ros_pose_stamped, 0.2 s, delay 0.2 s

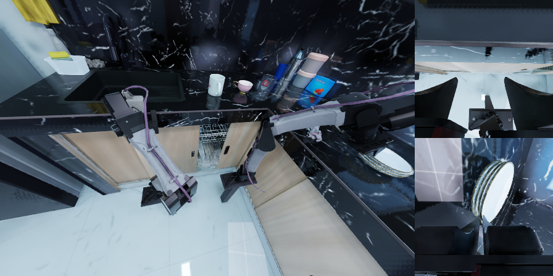R -154 -546 56, -6 -80 -60, -7 -60 80, 5. L 193 280 -68, 83 2 -56, 2 -100 1, 87. Camera -260 122 335, 65 -23 -72, -22 -97 11
right_pose: {position: {x: -0.1538, y: -0.5464, z: 0.0560}, orientation: {x: 0.893, y: -0.045, z: -0.014, w: 0.447}}
right_gripper: {position: 0.0050}
left_pose: {position: {x: 0.1929, y: 0.2796, z: -0.0684}, orientation: {x: -0.884, y: -0.012, z: -0.468, w: 0.003}}
left_gripper: {position: 0.0870}

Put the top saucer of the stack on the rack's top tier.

right_pose: {position: {x: -0.1570, y: -0.5422, z: 0.0579}, orientation: {x: 0.893, y: -0.046, z: -0.021, w: 0.448}}
right_gripper: {position: 0.0000}
left_pose: {position: {x: 0.1930, y: 0.2797, z: -0.0683}, orientation: {x: -0.883, y: -0.012, z: -0.468, w: 0.004}}
